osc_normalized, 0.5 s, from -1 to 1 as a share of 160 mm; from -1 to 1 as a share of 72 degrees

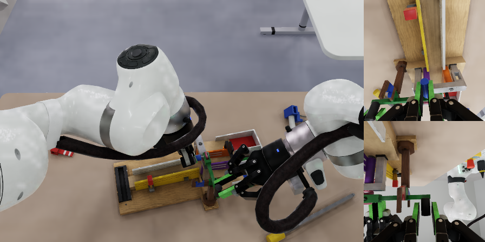R 348 -49 139, -20 83 -52, -97 -23 1, 24. L 437 19 124, 6 -27 -96, 98 21 0, 13. Camera -13 47 836, 62 -1 -79, -2 -100 0

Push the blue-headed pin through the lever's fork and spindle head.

[0.000, 0.000, 0.000, 0.000, 0.000, 0.000, 0.43, 0.006, -0.035, 0.000, 0.000, 0.000, 0.000, 0.99]
